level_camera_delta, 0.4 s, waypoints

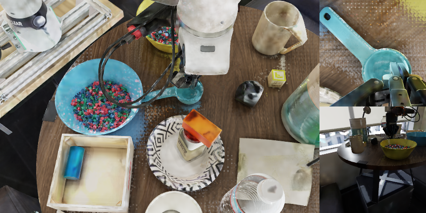R 67 522 320, -2 100 4, 70 -2 71, 5. Camera 567, 0 89 45, 100 0 0

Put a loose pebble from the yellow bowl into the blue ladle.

R496508489495500498495
